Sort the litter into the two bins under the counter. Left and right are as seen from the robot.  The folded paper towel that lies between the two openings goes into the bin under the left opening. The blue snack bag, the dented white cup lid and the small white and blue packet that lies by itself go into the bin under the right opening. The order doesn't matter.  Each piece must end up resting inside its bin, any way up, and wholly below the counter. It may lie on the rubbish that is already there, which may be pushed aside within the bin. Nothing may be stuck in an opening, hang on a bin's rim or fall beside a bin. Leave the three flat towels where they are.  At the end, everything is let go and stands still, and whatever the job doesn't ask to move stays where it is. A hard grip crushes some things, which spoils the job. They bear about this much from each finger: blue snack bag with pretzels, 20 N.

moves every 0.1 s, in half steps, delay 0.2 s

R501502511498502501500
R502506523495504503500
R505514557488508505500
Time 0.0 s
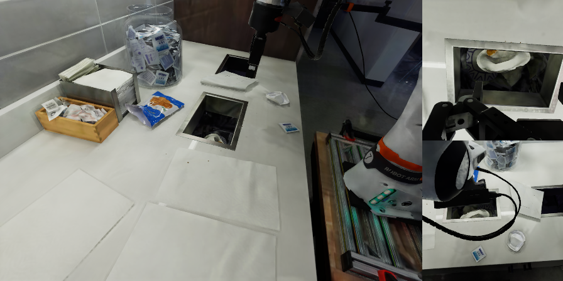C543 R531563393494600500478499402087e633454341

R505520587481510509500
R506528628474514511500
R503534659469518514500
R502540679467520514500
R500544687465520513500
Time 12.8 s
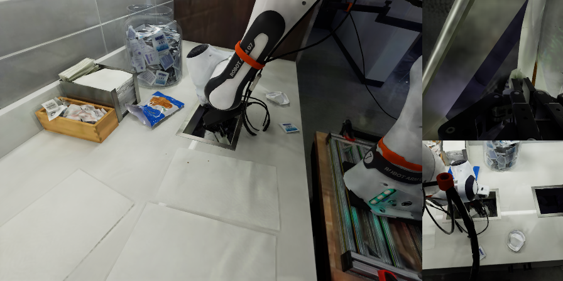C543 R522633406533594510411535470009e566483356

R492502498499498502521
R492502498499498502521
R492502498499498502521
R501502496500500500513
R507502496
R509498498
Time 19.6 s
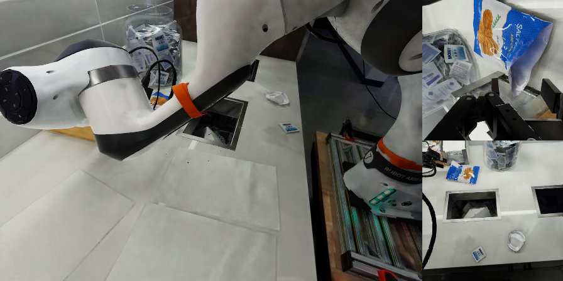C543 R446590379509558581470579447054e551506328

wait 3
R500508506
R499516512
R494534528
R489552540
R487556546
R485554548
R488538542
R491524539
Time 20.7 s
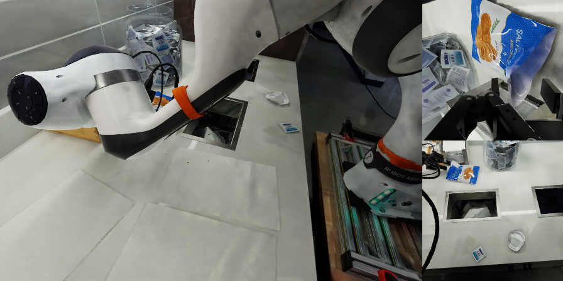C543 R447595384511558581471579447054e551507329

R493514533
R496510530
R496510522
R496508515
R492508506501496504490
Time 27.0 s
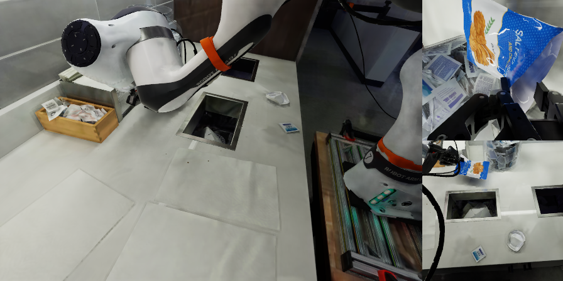C543 R458583407504566575467572439033e562487339

R651466598458488515500
R645474597458488517500
R638480593456488517500
R632482593455488519500
R625480595457488519500
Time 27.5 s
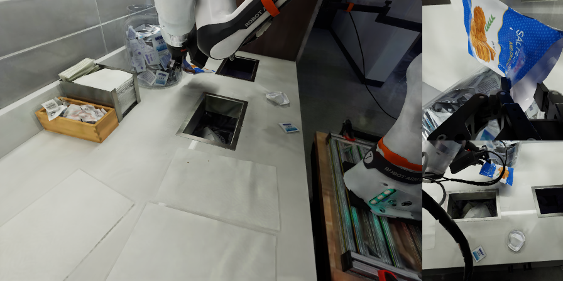C543 R482575436495580559466555423033e580470353

R618478597461488520500
R610478597463490521500
R604476597463490521500
R599474600465490521500
R595470607466490519500
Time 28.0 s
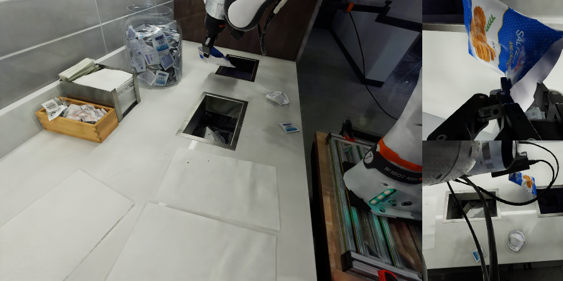C543 R505573461485592537467530411033e592466364

R593468613466490518500
R585470619466490518500
R579474626468490518500
R566488620468492518500
R555500615470492519500
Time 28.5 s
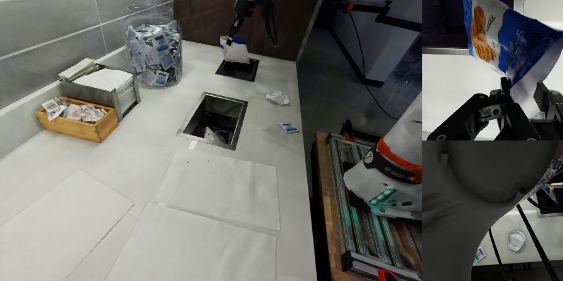C543 R527567484475596515470507405033e599468376

R534536593477496514500
R517566573484498512500
R498602543490500507500
R486624521494500507500
R481632509496502505500
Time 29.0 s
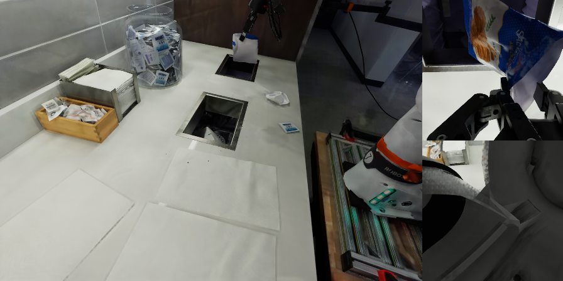C543 R539573501469595501474493404033e599478391

R488638505499504504500
R505652505497506497500
R521664508494506490500
R533680509491508481500
R544696512489510472500
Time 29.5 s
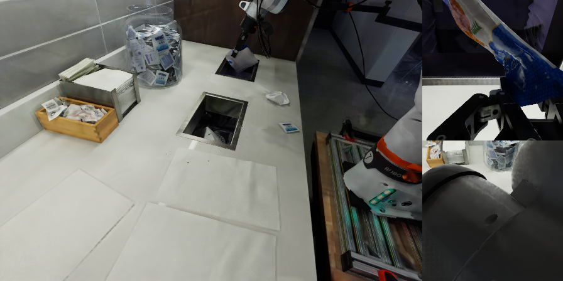C543 R531592502467594501478494403034e594489398

R554700515491510466500
R556694522491514464500
R551658527495516467500
R543618531495516472500
R534574528498516479500
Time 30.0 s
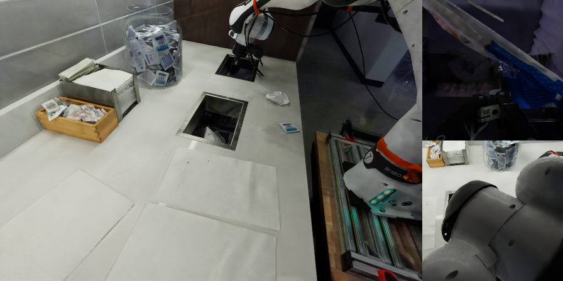C543 R534625502482598496481493402035e588505405

R528542525499516483500
R513514520501512490500
R502498515502510494500
R499492510501510496531
R500492506501510498531
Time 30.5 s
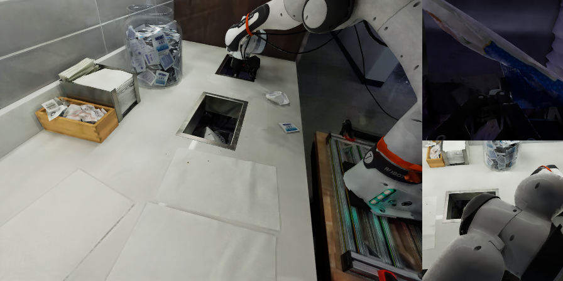C543 R538636505491600496478494403035e585518408

R505494505501510498529
R505496505499510498520
R505496504499508498512
R501496502
hold
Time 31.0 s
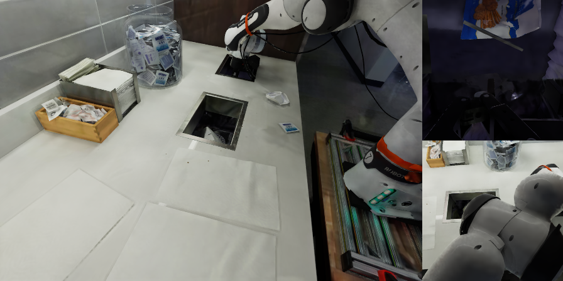C543 R538635506492600496475494403065e585518408

hold
hold
hold
hold
hold
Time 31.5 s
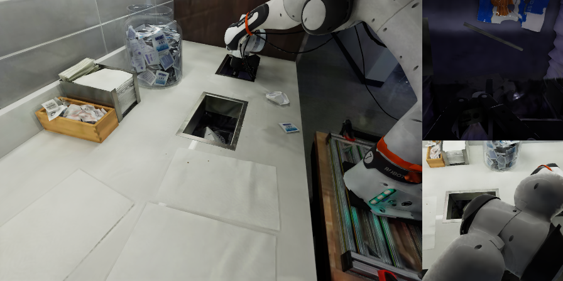C543 R538635506492600496473494404065e585518408

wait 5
R500488500
R500478500
R502442499
R503410497
R504366495
R503332490
R504316485498508499500
R506314477499512498500
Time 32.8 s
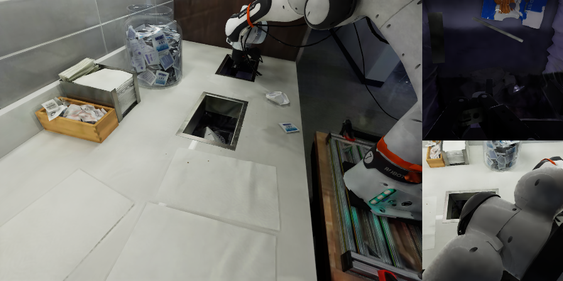C543 R537620509492600497474495404065e586512407

R512336464499518498500
R518360451499520498500
R535404418497526497500
R550438389497530495500
R567472350497534495500
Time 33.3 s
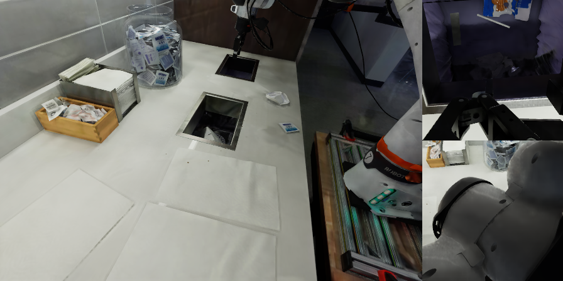C543 R537589507493600499464496407065e589495399

R576492324499536498500
R584500301499536498500
R590502288498536499500
R593498285500538500522
R592498283502538501522
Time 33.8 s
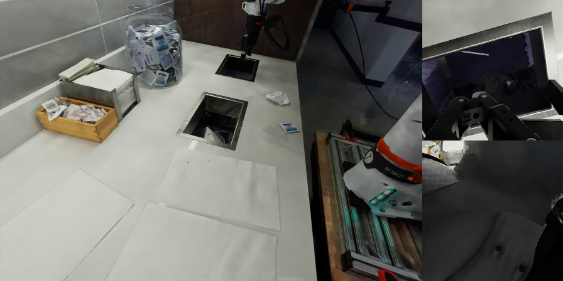C543 R549587485498600498444497417065e594476384

R589496286501536502520
R586498287501536502511
R578496304503532505500
R569496320503530505500
R555496347502524507500
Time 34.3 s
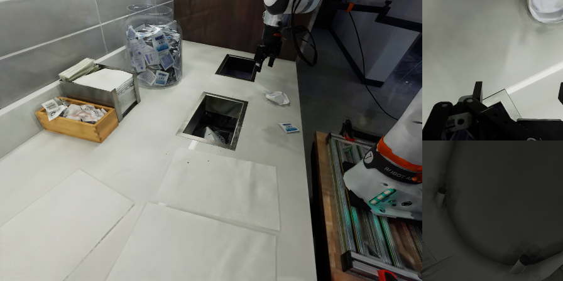C543 R564588454503600498426501433087e608461365

R543496369504520507500
R528498400504514507500
R518498422504508507500
R507500444502504507500
R501500459503502505500
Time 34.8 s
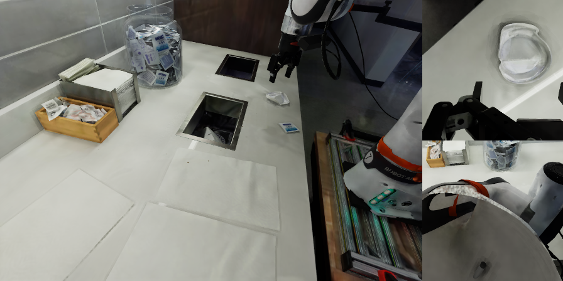C543 R573587436502600498417501444087e622455354

R498502470
R497502474
R496502476
R496502476503498505500
R498502479
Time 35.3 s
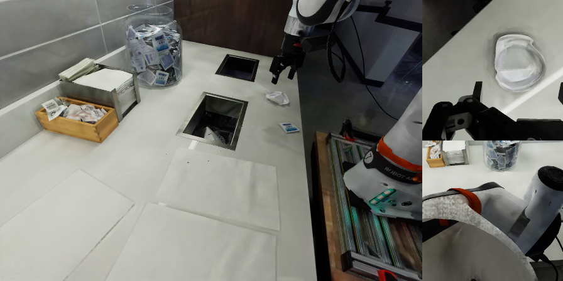C543 R573587433502600499416501445087e625455351

R500500484
R502498492
R502498499
R503498503
R501500504
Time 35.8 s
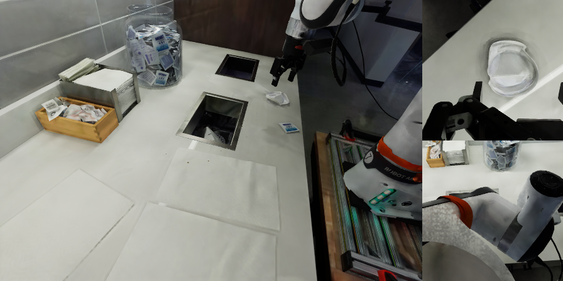C543 R573587430500600500417500444087e627455349

R501502504
hold
hold
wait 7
R499500504
R499498504
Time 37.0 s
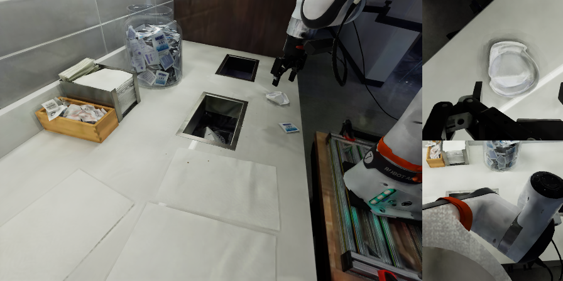C543 R573588430500600500417500445087e627455349

hold
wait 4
R499512498
R499522498
R496548499500502500500
R494572498
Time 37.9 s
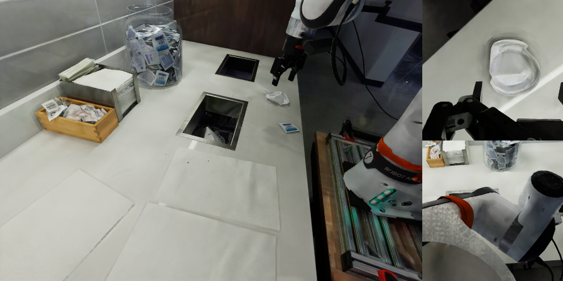C543 R573588431500600500417500445087e625455350

R495582495499504502500
R494584492
R492564492
R492546492498502501500
R491526493
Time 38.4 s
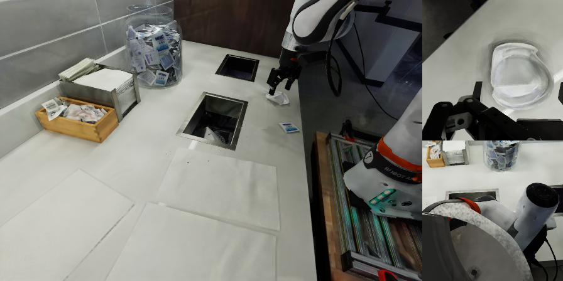C543 R573600432501600500416501446087e618456356

R491514495
R490506497
R490504497
R490502497501502504460
R490500497501502504460
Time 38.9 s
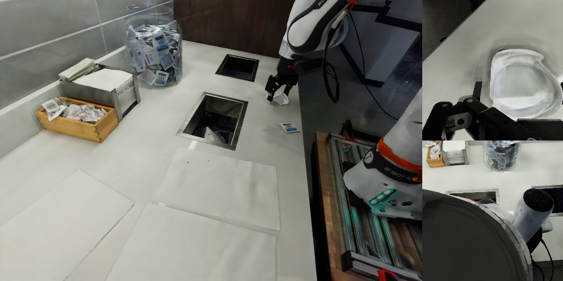C543 R574604431502600499416501446087e614457359

R491498495501502504460
R491498495499502504469
R493498494499500504476
R495498495499500502476
R495498495499500502476
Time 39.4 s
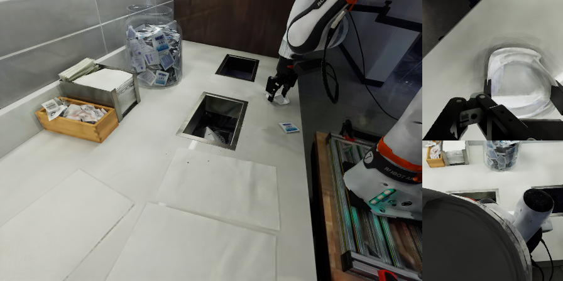C543 R573604431501600500415501447069e614457359

R495498495
R497500495
hold
hold
hold
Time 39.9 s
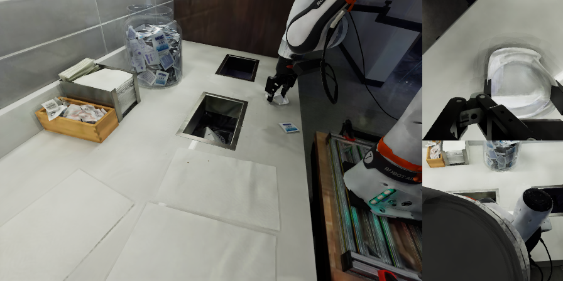C543 R572604431500600499415500447069e614457359

hold
hold
hold
hold
R500488500
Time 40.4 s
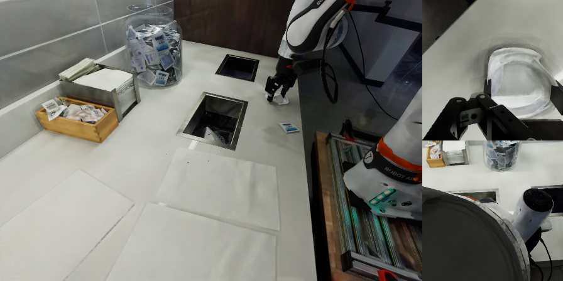C543 R572604431500600500415500447069e615457358

R499476502
R493446517
R490420528
R478402564498494499490
R467396597501490498490
R457422631499482496490
R449454654499478496490
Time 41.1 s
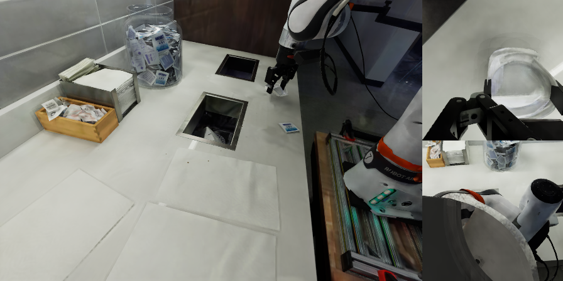C543 R569592437498600500416498445069e616457358

R443488669498476493490
R437512680496476491490
R434524685495476488490
R431526688494474490490
R426524689494474492490
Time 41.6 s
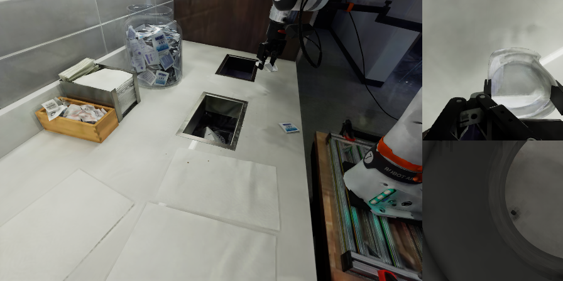C543 R560584464496600502425499434069e606462368

R425522689496474493490
R427526681495476495490
R427530673495476496490
R439558645495480496490
R447584622495484496490
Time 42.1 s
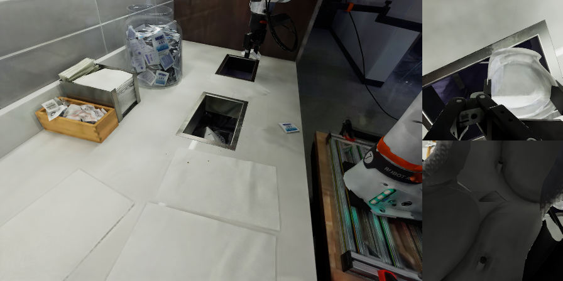C543 R548584495499600502437501423069e591480387

R464624585494492498490
R474652555494496498490
R483670533
R487672525
R488660522
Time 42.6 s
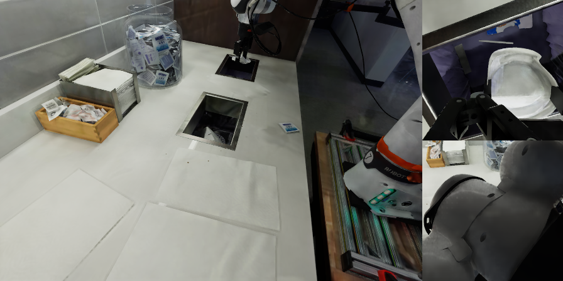C543 R543604508501600500442501418069e585501401

R488646520
R489620518
R489600518
R489572516
R491552516
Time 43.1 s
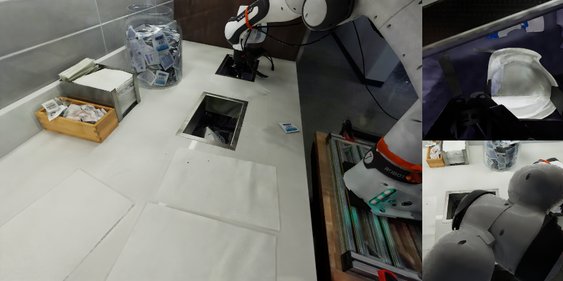C543 R543630509502600500443501418069e583515406

R492532514
R490520514498502506490
R490514512498502506519
R492512508498502506519
R494514507499502504519
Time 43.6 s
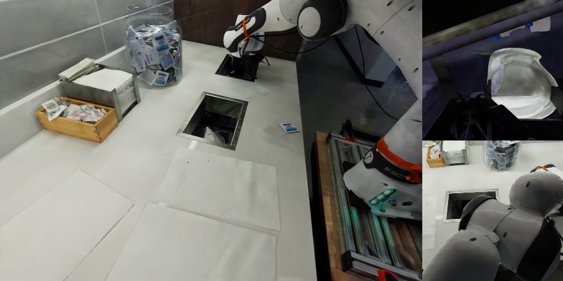C543 R542634510502600500443501418069e583521408

R495514505497504503512
R496514505
R499510504
R499506502
hold
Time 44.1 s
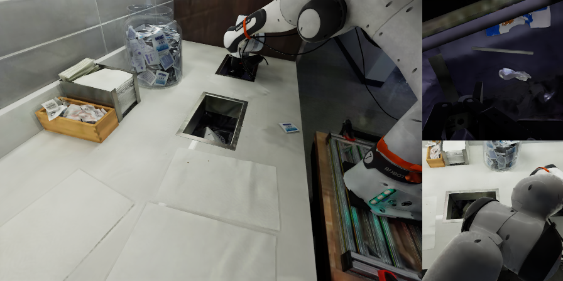C543 R542636511500600500443500418087e584522409

R499496496
R499496496
R501496496
R503498497
R503498497
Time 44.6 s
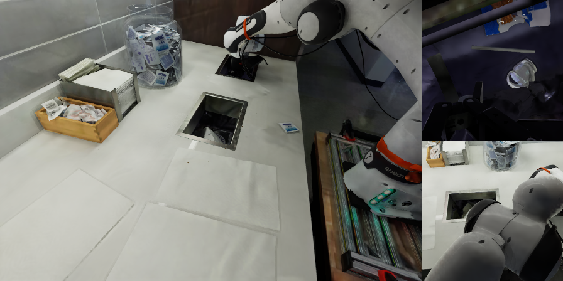C543 R541636511500600499442499419087e584524409

R503500497
hold
hold
hold
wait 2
R504500499
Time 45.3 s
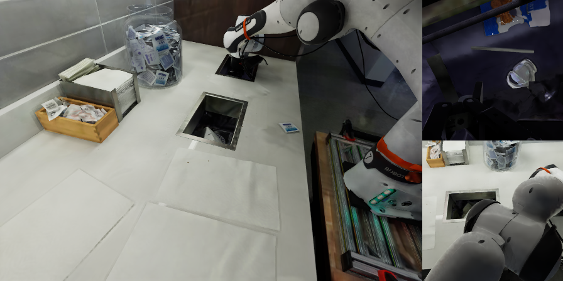C543 R541636511500600499442499419087e584524409

R504498499
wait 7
R499486498
R499474498
R499440498
R501410498
R502368494
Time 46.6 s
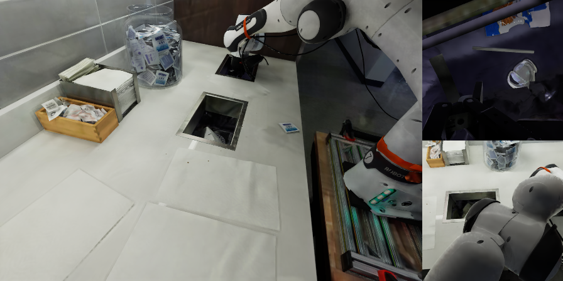C543 R542634511500600500442500419087e584521409

R502338492
R503322488497492497500
R504320487496486493500
R505344474496480491500
R505368466497474489500
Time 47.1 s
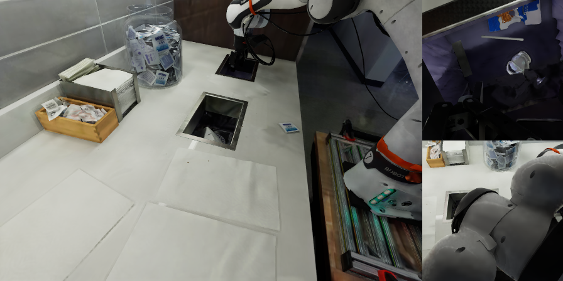C543 R542605512502600499443501418087e586507405

R514416435497470487500
R522452405496468486500
R532486362494466486500
R540504335496464486500
R545510315495464488500
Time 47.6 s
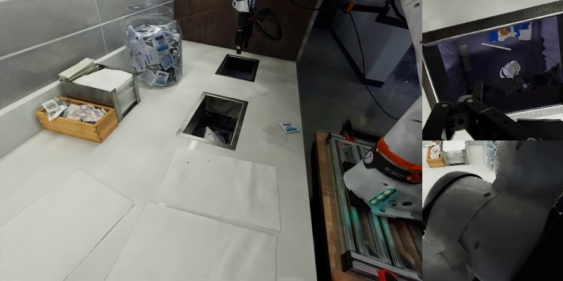C543 R544586501511599498455504411087e587491395

R548510304497464489500
R551508300496464491500
R553504303496464491500
R552502307498464493500
R548502312500466494500
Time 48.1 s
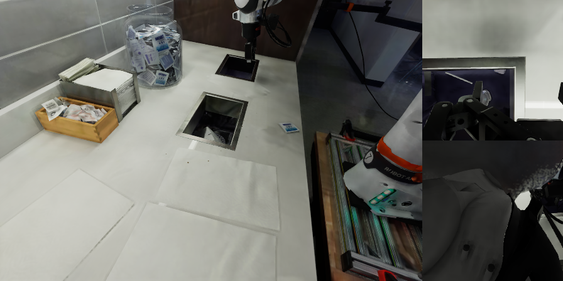C543 R552589468524597498475504403087e592472377

R545500315500468494500
R542500319500470494500
R537498321502470494475
R534498325502470494475
R534498327502470494478
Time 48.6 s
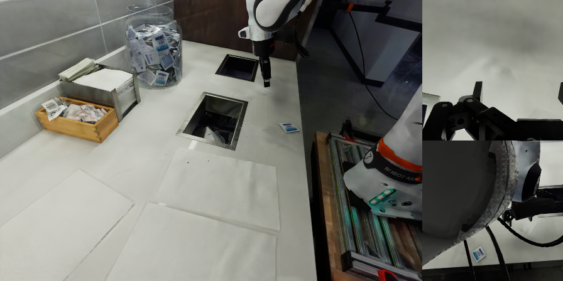C543 R562592432534594500496502400085e605460360

R533498331502470494487
R528496346502472494500
R526492362501474496500
R520490389501480496500
R516488413503484497500
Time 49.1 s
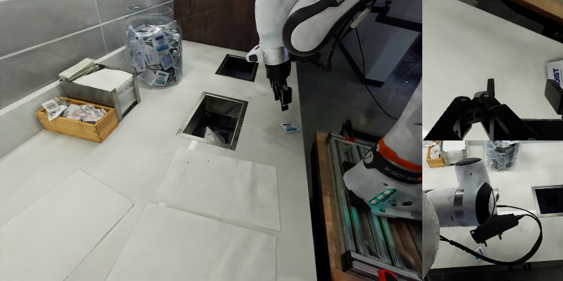C543 R570594399540591505515499401062e619455348

R508486442502488499500
R500486463502492501500
R494484486
R488484497
R484486504
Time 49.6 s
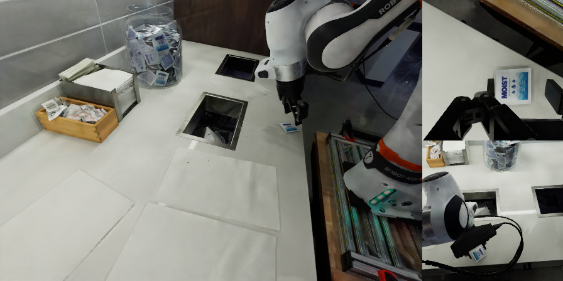C543 R575595386542590509523498403062e627454343

R482486505
R482488505
R482488505
R482488505
R484490506
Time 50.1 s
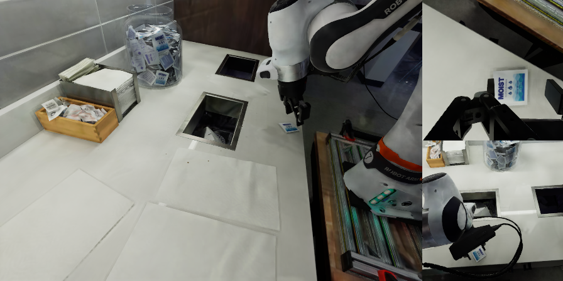C543 R574594386542590509523499403062e628454342

R489492503
R495496503
R498500499
hold
R501504498
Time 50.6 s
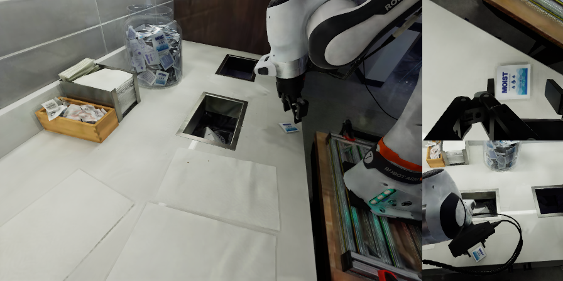C543 R572592387541591510523500403062e628454342

hold
hold
R502504501
R501504502
hold
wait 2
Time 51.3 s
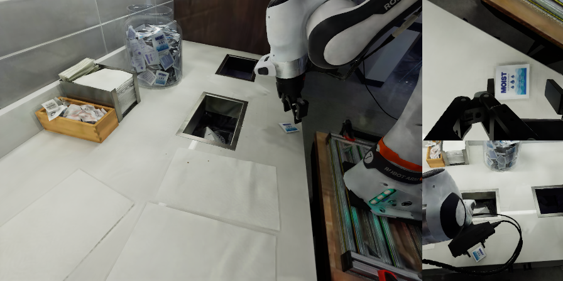C543 R573593386541591509523499403062e628454342

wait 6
R504514501
R510528503
R517550505500502500500
R525570507
R527566508
